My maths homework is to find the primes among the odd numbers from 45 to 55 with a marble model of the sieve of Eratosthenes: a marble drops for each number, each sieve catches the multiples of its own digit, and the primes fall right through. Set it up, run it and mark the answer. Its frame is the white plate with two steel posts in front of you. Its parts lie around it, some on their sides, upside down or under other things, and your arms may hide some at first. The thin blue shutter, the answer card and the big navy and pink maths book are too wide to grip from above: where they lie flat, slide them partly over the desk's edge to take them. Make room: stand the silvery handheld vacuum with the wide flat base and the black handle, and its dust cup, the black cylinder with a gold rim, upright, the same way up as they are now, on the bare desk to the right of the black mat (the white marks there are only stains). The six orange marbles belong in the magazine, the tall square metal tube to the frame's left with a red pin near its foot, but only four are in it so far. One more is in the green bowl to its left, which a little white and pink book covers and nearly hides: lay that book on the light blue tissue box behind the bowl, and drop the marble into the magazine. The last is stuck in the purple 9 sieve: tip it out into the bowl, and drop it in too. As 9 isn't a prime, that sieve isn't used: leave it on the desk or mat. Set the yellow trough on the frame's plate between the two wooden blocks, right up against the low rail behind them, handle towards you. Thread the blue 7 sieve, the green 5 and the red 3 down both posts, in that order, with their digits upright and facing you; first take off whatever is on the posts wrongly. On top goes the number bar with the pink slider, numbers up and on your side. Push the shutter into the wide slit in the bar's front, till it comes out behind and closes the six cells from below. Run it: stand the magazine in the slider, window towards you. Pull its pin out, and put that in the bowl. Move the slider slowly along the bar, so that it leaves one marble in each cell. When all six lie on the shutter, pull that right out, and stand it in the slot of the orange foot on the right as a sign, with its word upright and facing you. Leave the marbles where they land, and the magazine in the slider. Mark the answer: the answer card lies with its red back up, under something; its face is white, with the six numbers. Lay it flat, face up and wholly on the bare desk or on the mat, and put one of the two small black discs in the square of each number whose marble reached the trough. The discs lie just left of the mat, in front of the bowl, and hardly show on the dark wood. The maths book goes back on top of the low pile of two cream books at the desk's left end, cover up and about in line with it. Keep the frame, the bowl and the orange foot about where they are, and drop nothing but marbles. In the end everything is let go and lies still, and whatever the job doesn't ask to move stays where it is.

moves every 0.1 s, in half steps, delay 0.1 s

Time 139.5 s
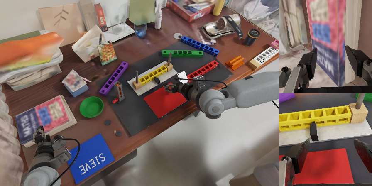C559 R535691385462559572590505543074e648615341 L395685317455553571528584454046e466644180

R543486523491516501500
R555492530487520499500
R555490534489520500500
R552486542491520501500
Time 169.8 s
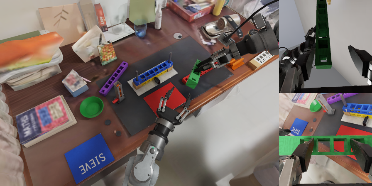C559 R551637359422563498538548579062e671556302 L536635336549483585413490548056e471662186

R501496503 L514494501505502504500
R498494499 L516494502505502504500
R498494499e487488490 L513494501
R500494500e487488490 L506496500
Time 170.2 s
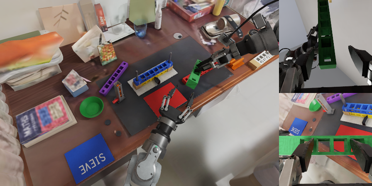C559 R551637359423563499538548579062e670555301 L539634337551481584414486549056e472663188

R502496501
R499496502
R498496499
R498496499
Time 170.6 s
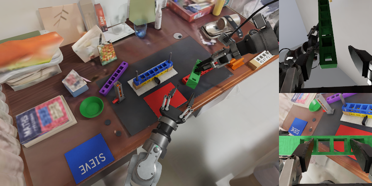C559 R551637359423563499538548579062e668553300 L539633337551481584414486549056e472664189

R498496499
R498496499
R498496499
R498496499
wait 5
L515498517501500498500
L526496532
L527494534499500497500
L519494529
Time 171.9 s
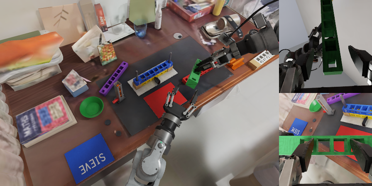C559 R551636359422563499538548579062e668553300 L543633340551481584414487549056e473668194

L512496518
L507498516
L506500517
L504498517
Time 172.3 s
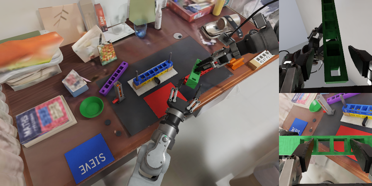C559 R551636359422563499538548579062e668553300 L546632344551481584414487549056e474671200

L505500515
L503498514
L505500515
L503498514
